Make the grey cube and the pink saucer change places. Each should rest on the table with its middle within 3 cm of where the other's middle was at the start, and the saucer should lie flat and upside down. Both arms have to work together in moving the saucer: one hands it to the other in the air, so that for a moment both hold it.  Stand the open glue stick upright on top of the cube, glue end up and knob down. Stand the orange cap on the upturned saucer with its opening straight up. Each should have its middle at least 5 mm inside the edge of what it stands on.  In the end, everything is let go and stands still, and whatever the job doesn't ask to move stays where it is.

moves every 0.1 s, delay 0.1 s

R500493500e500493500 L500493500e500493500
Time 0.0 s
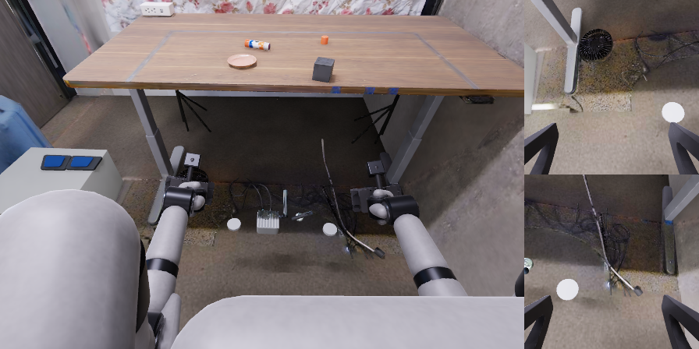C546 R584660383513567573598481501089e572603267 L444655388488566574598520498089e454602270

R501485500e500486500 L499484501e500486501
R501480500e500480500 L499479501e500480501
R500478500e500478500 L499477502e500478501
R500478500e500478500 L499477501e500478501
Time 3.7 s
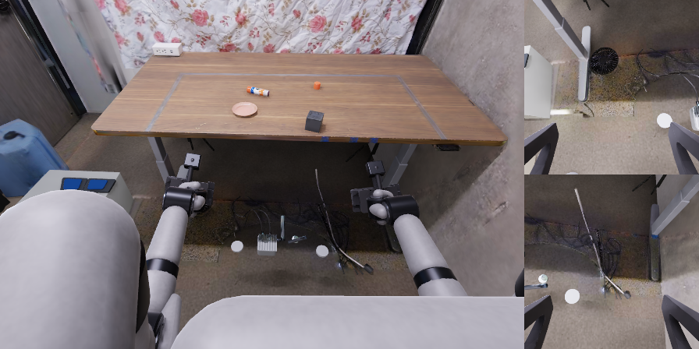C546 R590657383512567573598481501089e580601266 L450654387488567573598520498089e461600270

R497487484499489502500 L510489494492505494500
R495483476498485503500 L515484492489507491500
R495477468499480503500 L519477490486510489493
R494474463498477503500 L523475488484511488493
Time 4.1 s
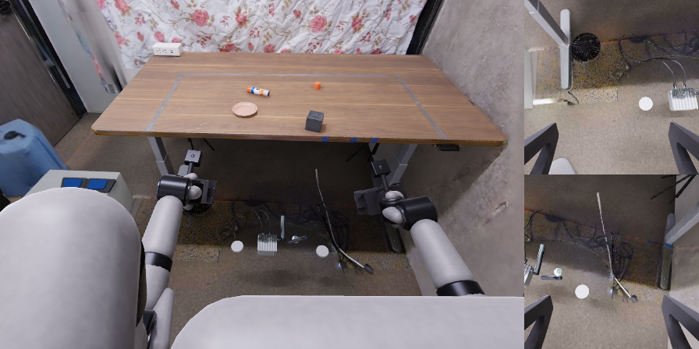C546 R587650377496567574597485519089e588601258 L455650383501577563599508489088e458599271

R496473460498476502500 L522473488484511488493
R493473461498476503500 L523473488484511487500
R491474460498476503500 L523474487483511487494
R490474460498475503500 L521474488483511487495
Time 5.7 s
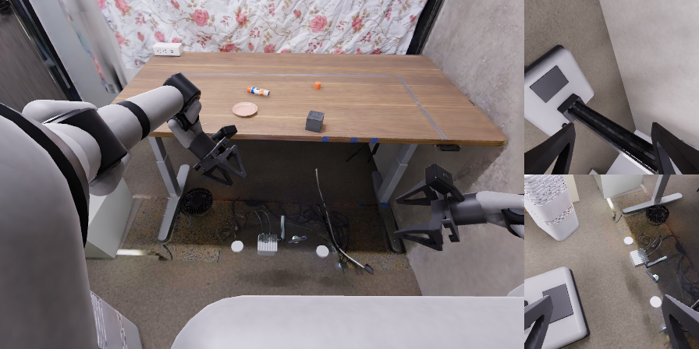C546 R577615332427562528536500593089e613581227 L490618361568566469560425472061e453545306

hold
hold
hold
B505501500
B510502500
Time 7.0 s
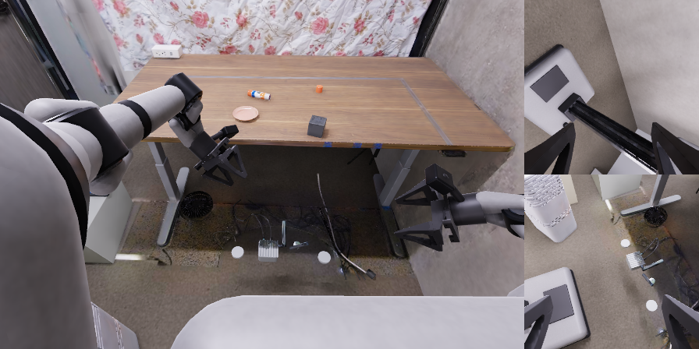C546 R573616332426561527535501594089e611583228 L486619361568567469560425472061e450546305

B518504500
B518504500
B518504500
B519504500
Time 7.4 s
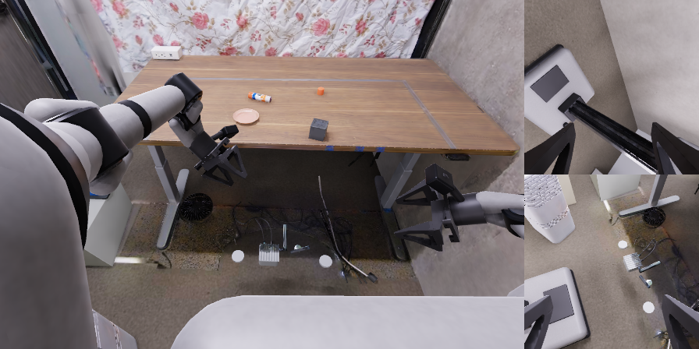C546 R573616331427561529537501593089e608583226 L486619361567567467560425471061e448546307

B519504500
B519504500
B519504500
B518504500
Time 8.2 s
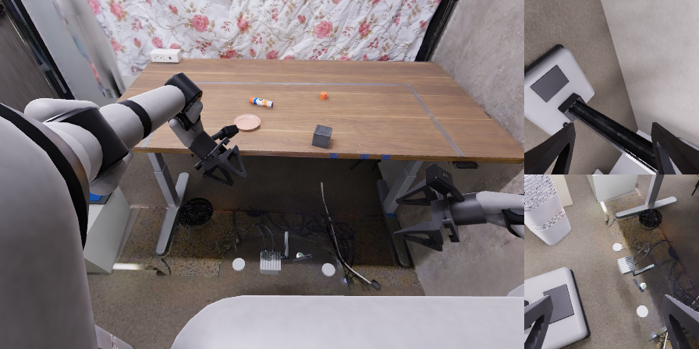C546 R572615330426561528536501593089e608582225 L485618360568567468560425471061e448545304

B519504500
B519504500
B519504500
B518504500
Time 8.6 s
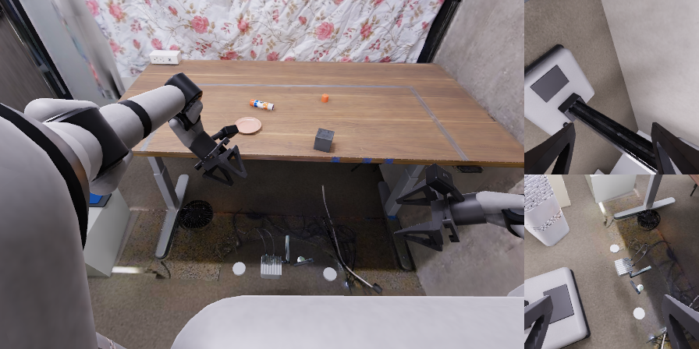C546 R572618332426561528536501593089e609585227 L485621361568567468560425472061e448548306

B518504500
B518504500
B518504500
B519504500
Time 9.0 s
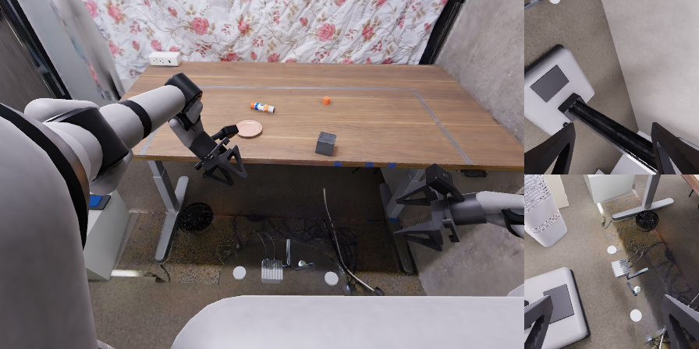C546 R571615332426561528536501593089e607582227 L484618361568567468560425471061e447545306

B519504500
B519504500
B519504500
B518504500
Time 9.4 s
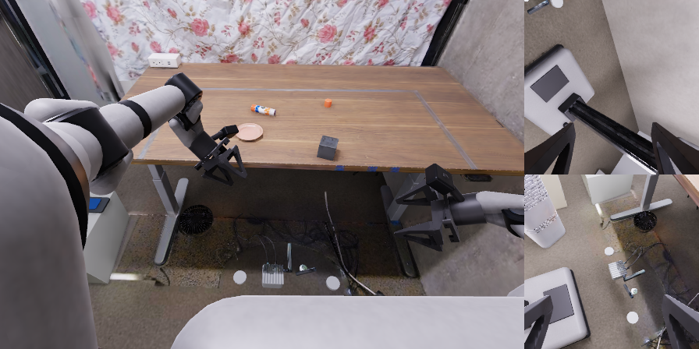C547 R572619330426561528536501593089e609585226 L485622360568567468560425472061e448549304

B518504500
B518504500
B518504500
B519504500
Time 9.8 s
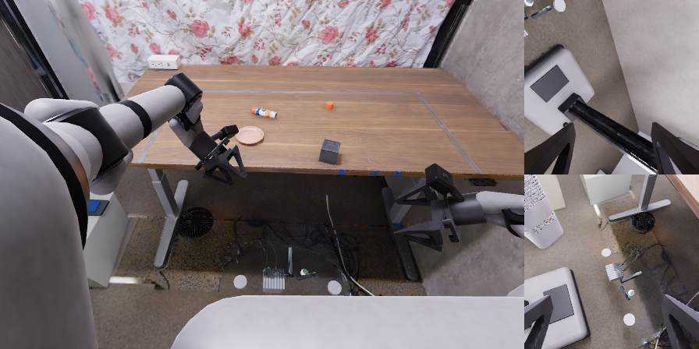C546 R571622329427561529537501593089e605589224 L484625360567567467560425471061e446552305

B519504500
B519504500
B519504500
B518504500
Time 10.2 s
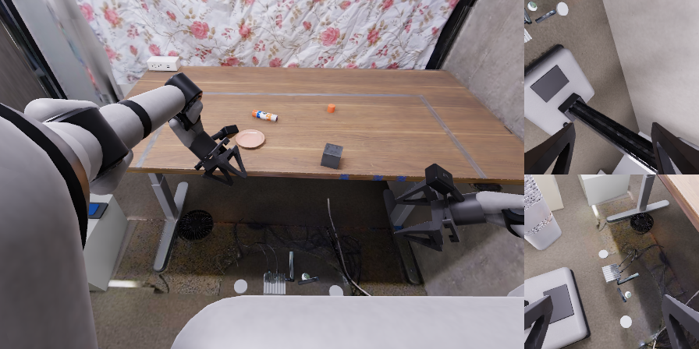C546 R574615329426561527535501594089e611581225 L487618358568567469560425472061e450545302

B518504500
B518504500
B518504500
B519504500
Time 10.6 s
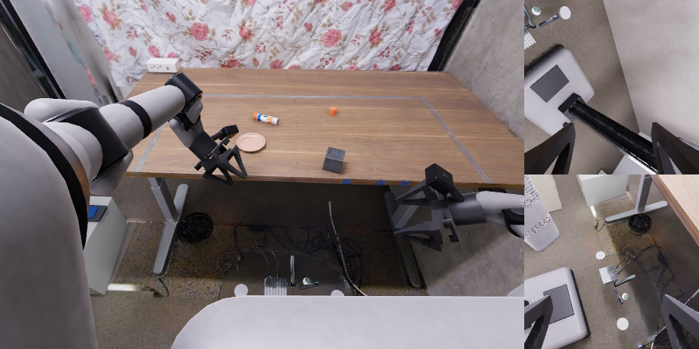C546 R571618330426561528536501593089e607584225 L484621360568567468560425472061e447548305

B519504500
B519504500
B519504500
B518504500
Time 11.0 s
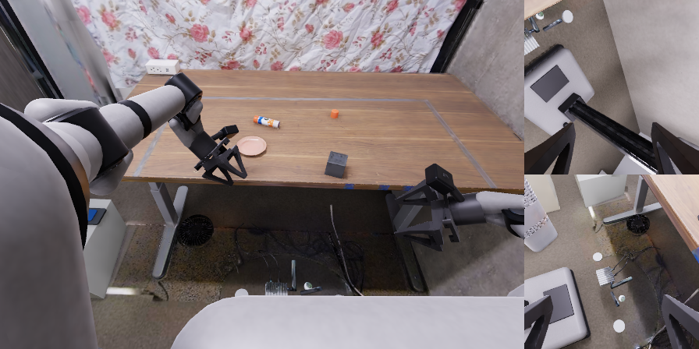C546 R573616333426561527535501594089e610583228 L486620362568567469560425472061e449546306

B518503500
B518503500
B519504500
B519504500
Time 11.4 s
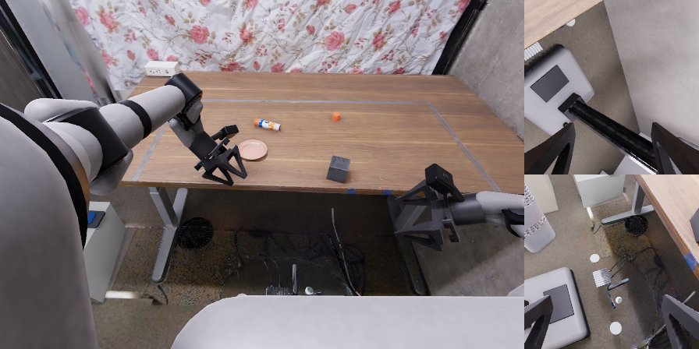C546 R572617331426561528536501593089e607584226 L485620361567567468560425471061e448547306

B519504500
B519504500
B518504500
B518504500
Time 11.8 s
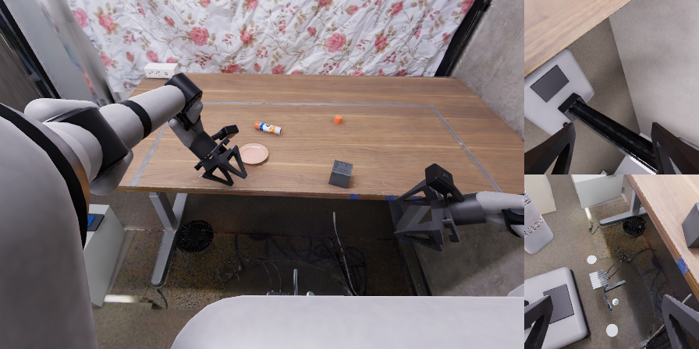C545 R572616330426561529537500593089e608583225 L486619360567567468560425471061e448546306

B518504500
B518504500
B519504500
B519504500
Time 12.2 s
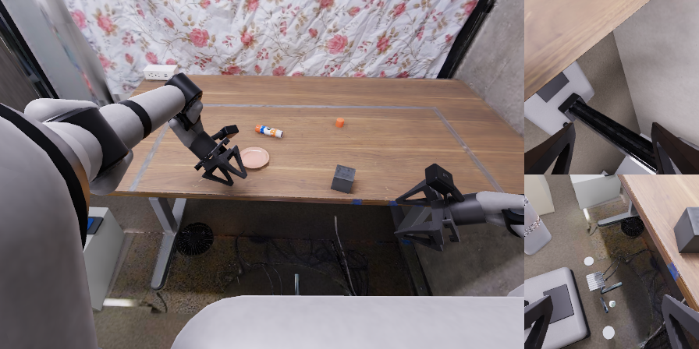C546 R570618332426561528536500593089e606584227 L483621362567567468560425471061e446548307

B519504500
B519504500
B518504500
B518504500
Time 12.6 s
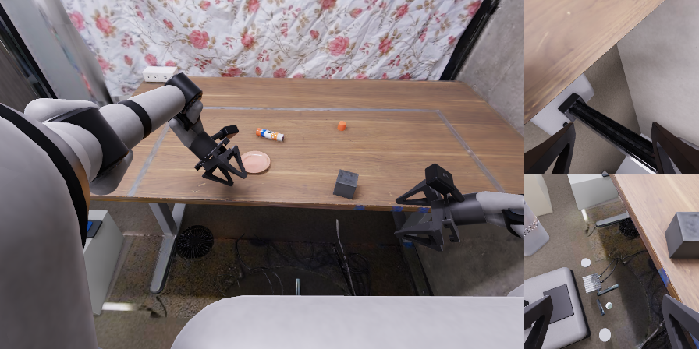C545 R573616332426561527535500594089e610583228 L486619361568567469560425472061e449546306

B518504500
B518504500
B519504500
B519504500
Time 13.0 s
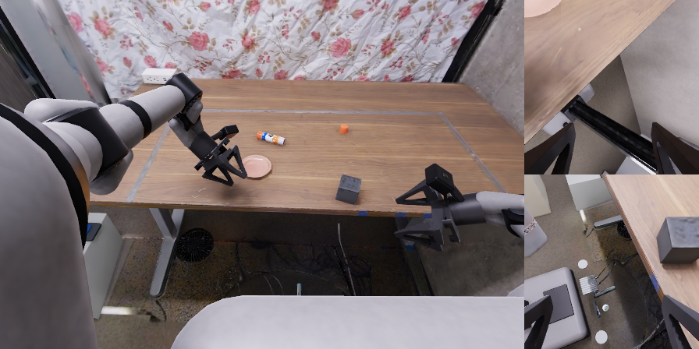C546 R572616331426561528536500593089e608583226 L486619361567567468560425471061e448546306

B519504500
B519504500
B518504500
B518504500
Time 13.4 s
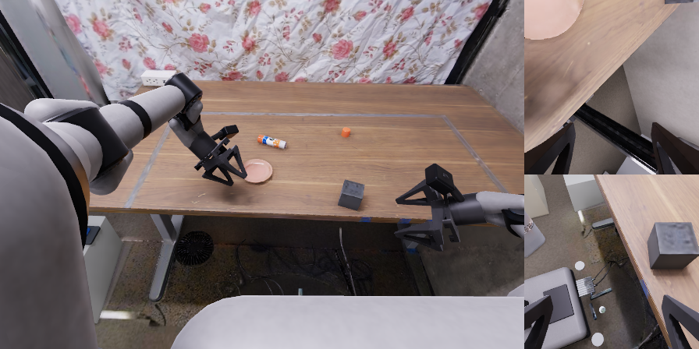C546 R568615332426561528536500593089e604582227 L482619362567567468560425471061e444546307

B518504500
B518504500
B519504500
B519504500
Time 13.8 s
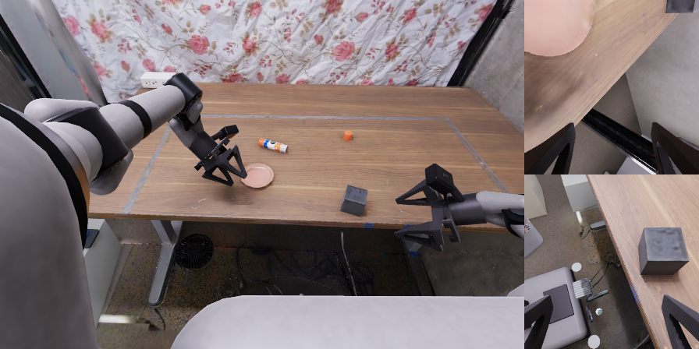C546 R575615335426561528536501593089e612582230 L489618364568567468560425472061e452545309

B519504500
B519504500
B518504500
B518504500
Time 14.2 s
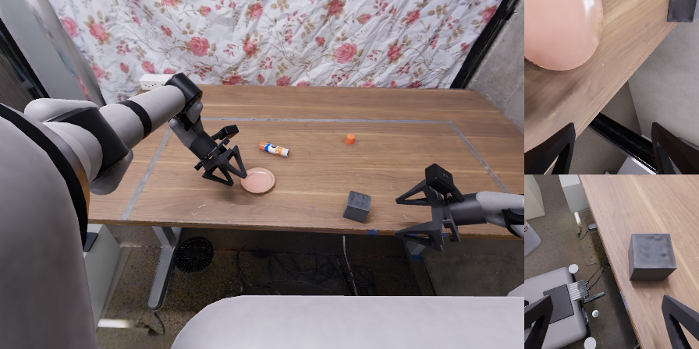C546 R573617330426561528536500593089e609584225 L486620360567567468560425471061e449547305

B518504500
B519504500
B519504500
B519504500
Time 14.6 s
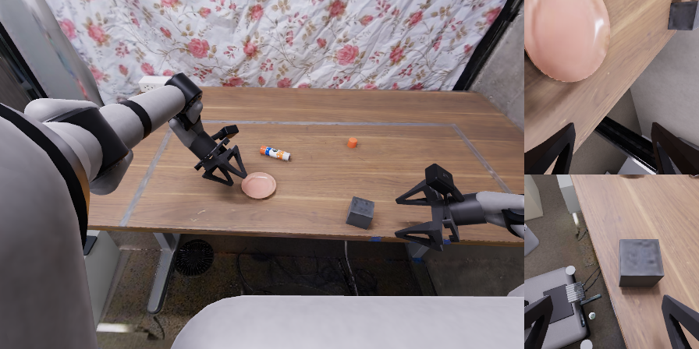C546 R570617332426561528535500594089e607584227 L483620361568567468560425472061e447547305

B519504500
B518504500
B518504500
B518504500
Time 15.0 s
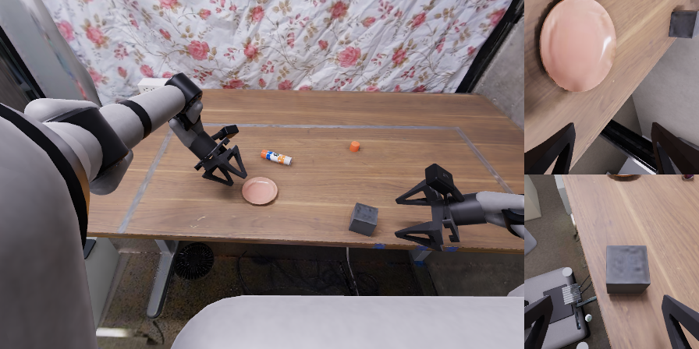C546 R575617334426561528536500593089e611584229 L488620363568567468560425472061e451547308

B518504500
B519504500
B519504500
B519504500
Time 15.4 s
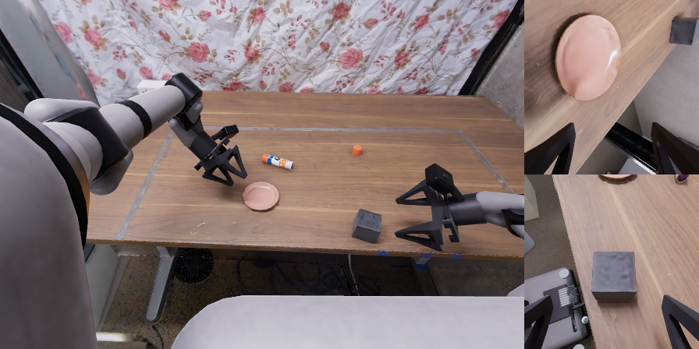C547 R575619327426561527535500594089e612586222 L488622356568567469560425472061e451549300

B519504500
B519504500
B518504500
B518504500
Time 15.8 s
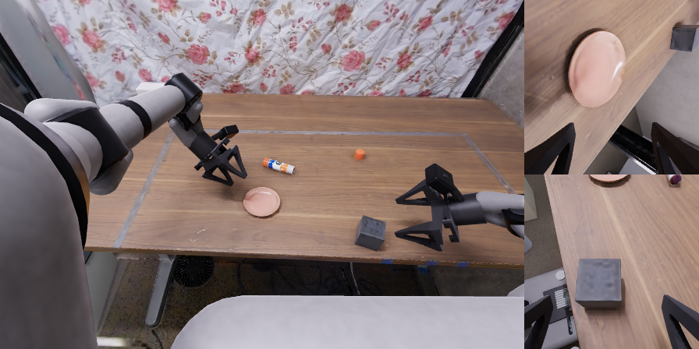C546 R572618332426561527535500594089e609585227 L485621360568567469560425472061e449548305

B513503500
B509502500
hold
hold
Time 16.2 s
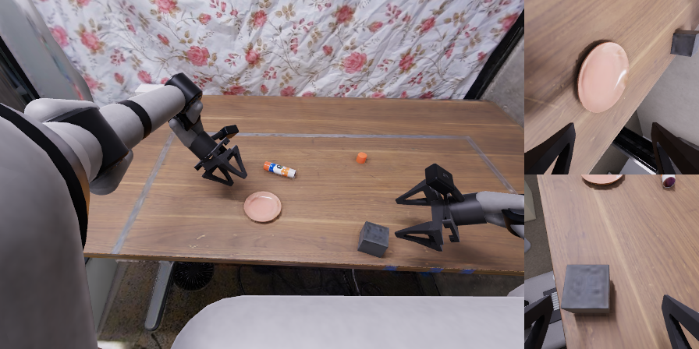C546 R573618330426561528536500593089e609585225 L486621360567567468560425471061e449548304

hold
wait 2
R499501499 L502506499500498500486
R498503497 L504512498500496500486
R497506495 L507520495499495499472
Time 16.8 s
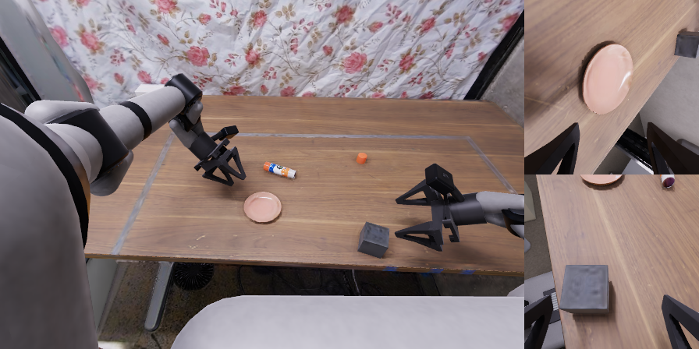C546 R573618330426561528536501593089e609585225 L486623360567568470561426471050e449549304

R495507493 L506523493498496499480e501512498
R496507494 L505520493498496499490e502508499
R497506496 L504515497499497500500
R499504498 L505509498
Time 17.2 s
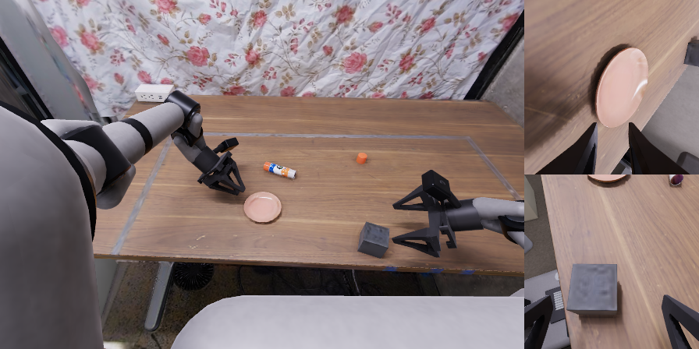C546 R572620327426562527535501594089e608585223 L488631358569567472563426476025e448554303

R497504496 L504509499
R496506495 L503508500500499499500
R497507494500500500500 L503507499
R497506495 L502507499
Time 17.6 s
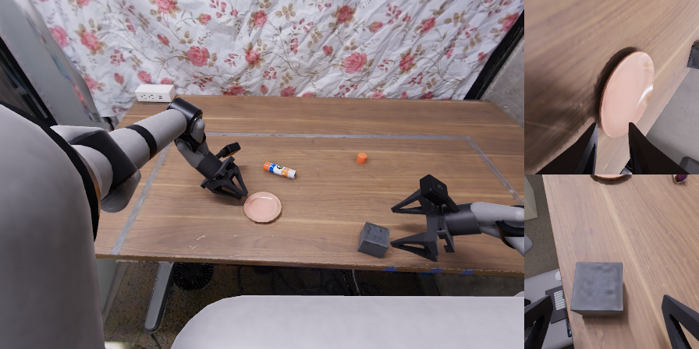C546 R571622326426562527535501594089e608585222 L489634357570567473562425477025e450555303

R497505496 L501506499500499500500
R497505496 L501503500
R497505496e493506496
R498503497e493506497
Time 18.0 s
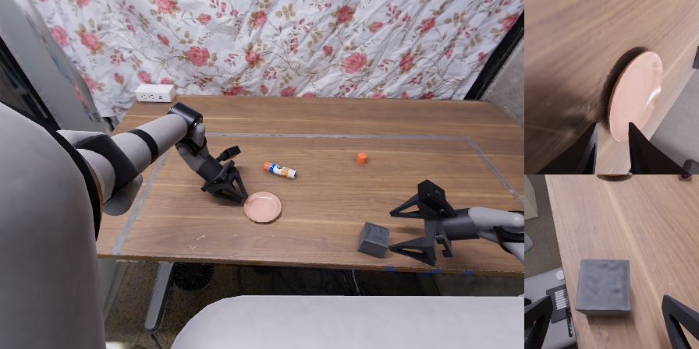C546 R570624325426562527535500594089e607585220 L489636357569567473563426477025e450557303

R498501499 Le501494501
Le501494501
hold
L501498502
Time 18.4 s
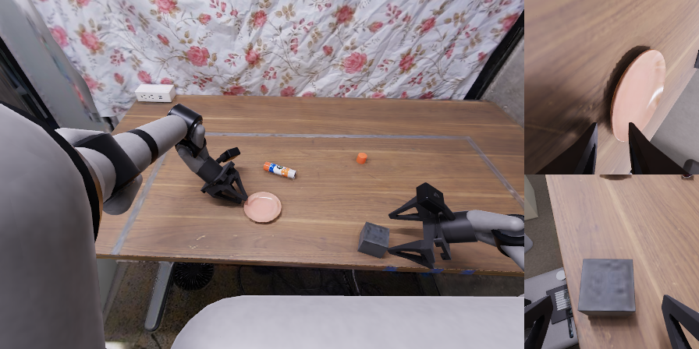C546 R570624324426561527535501594089e606587219 L489637356569567473563426478025e450556303

L501498501
hold
hold
hold
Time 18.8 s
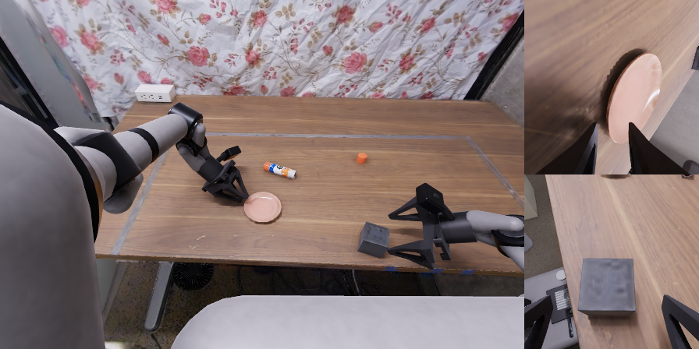C546 R570625324426562527535501594089e606587219 L490636357570567473563425477025e450556303

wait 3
R495507501 L501501499
R491515503 L503502499
R491517504 L505502498
R495514505 L506501499
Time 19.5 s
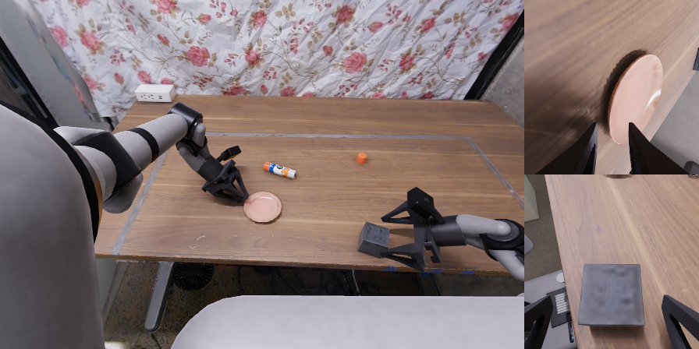C546 R566629324425561527535501594089e606587220 L489637357569567474563426477025e450556304

R496511504 L506502498
R497509503 L505502497
R499507503 L505501497
R501504503 L503500498
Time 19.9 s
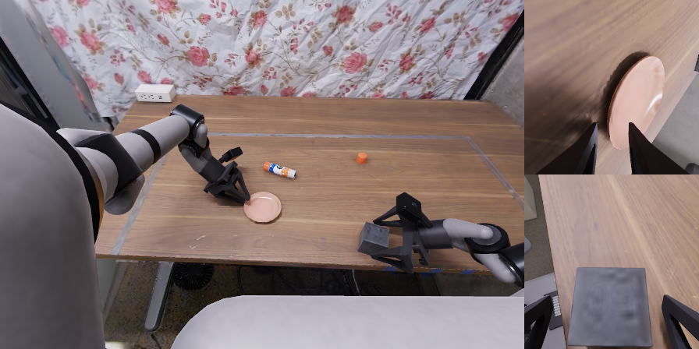C546 R563633325426561527535501594089e606588222 L491637357569567474563426477025e451557303

R501504502 L505501498
R499505502 L506502497
R498506502 L508502497e502497501
R501503502 L507501497e502496501
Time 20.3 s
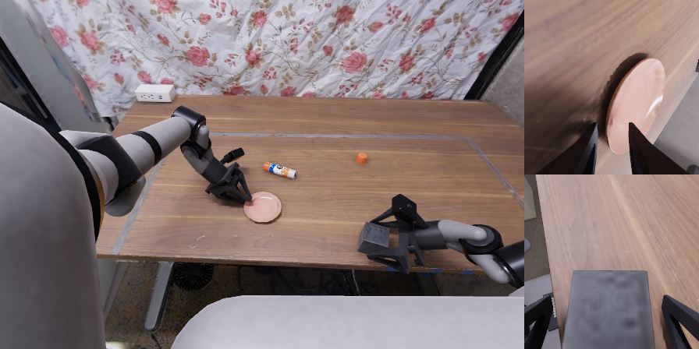C546 R562635326426561527535501594089e606588223 L492638356569567474563426477025e451557303

R503501501 L505501498
R503500501500500499460 L505500499
R503500501500500499460 L503500499
R503500501500500499460 L503499499
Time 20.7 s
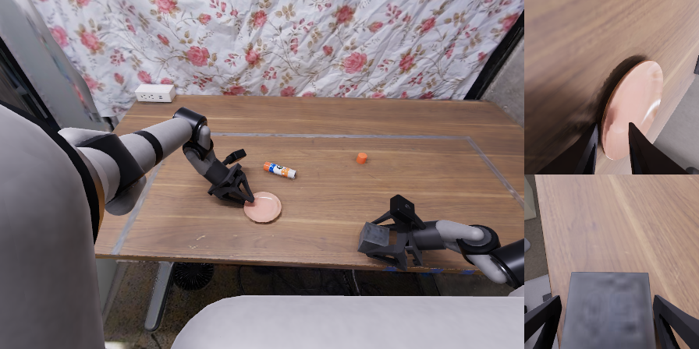C546 R562635326426561527535501594065e607588224 L493638356570567474563426478025e451557304

R503501500500501499460 L503499499
R502501500500501500460 L503499499
R501501500500500500460 L503499499
R501501500499500500460 L502499499
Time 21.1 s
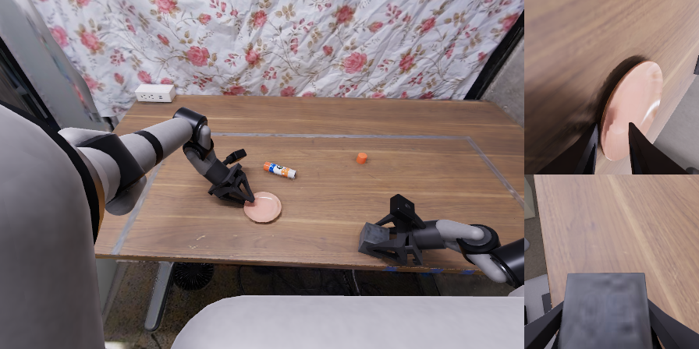C546 R562635326426561528535500594051e607588224 L494638356570567474563426477025e451557304

L500499499500500500475
L500500499500500500475
L500500499500500499489
hold
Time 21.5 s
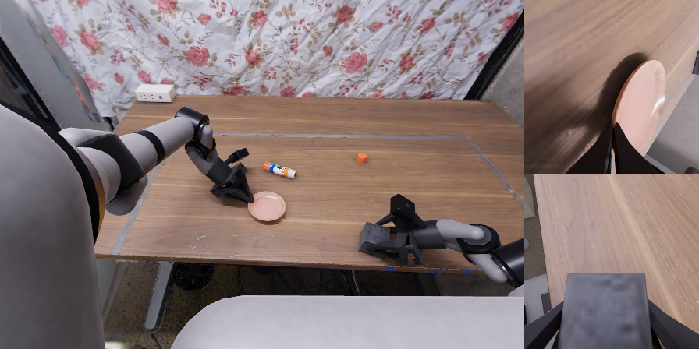C546 R562635327426561527535500594051e607588224 L495638356570567474563426476002e451557304

hold
hold
hold
hold
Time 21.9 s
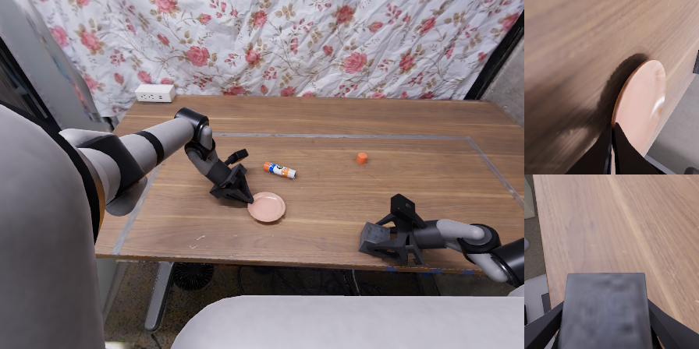C546 R563635327426561528535501594051e607588224 L494638356570567474563425477002e451557303

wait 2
R496494501 L500494501502499500498
R493489502 L499489502503499500498
R479480508 L497480504508498500498
R466472513502497501490 L495474506513497500498
R452467520504495501490 L492470509520496498498
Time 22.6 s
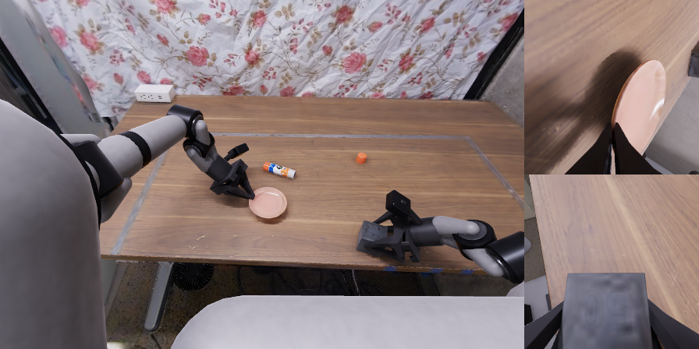C546 R559633328427563526537504593051e608587227 L496633357571568480562427471002e443557299

R448469525504495500490 L487472512524495498498
R443474527504494500490e506492554 L486475511525494498498
R444476531505495500490e498495556 L486475513525494499498
R445481532504495500490 L487475515525494498498
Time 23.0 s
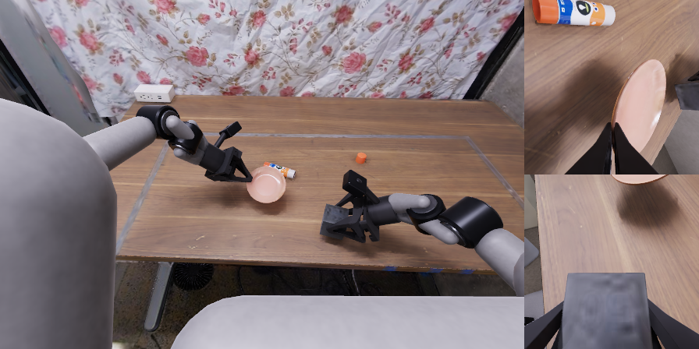C546 R537627335425563520530505595051e609586244 L494621362574566509561438450002e427556287

R444483534505496501490 L487475518526494498498
R441485532505496502490 L488477518525494498498
R440489531504496502490 L488478518525495498498
R446495527503497503490 L486478520526495499498
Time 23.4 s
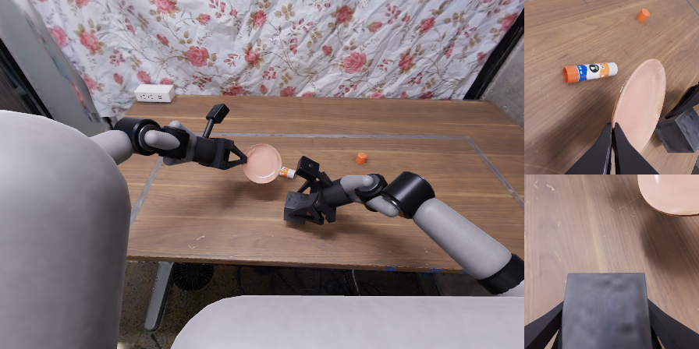C546 R516628345425564516524504597051e600590262 L491610369576553537562456435002e419554277

R452496524504497503490 L486479521526495499498
R466497517503498502490 L487480521526495499498
R475495511503499503490 L489480521526495498498
R486491508503499503490 L490483519523495498498
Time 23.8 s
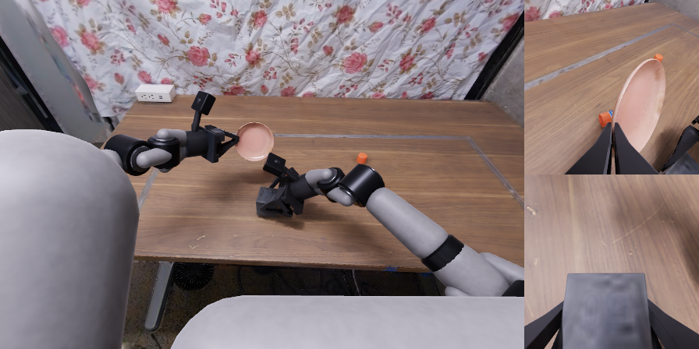C546 R501632352425564515522504597051e589593272 L486600378574532559566481427002e417557273

R492491504503499502490 L490485519521495498498
R494489502503499502490 L493490514515496498498
R494489502502499502490 L496493510509497499498
R494490502502499502490 L498496506504498500498
